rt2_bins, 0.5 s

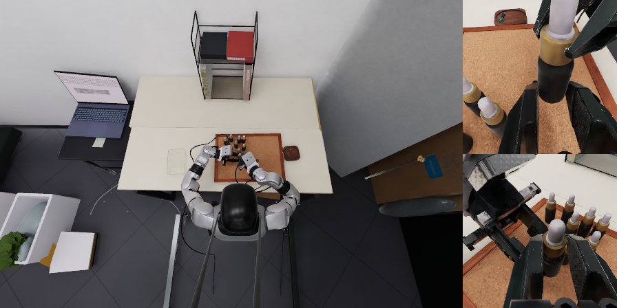R 300 -9 154, 75 55 -38, 60 -80 4, 19. L 305 0 106, -6 -92 -38, -100 6 0, 21. Camera -28 23 1045, 36 2 -93, 1 -100 -1

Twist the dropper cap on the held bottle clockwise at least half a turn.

0 127 129 129 130 127 91 126 128 128 128 128 128 127 255
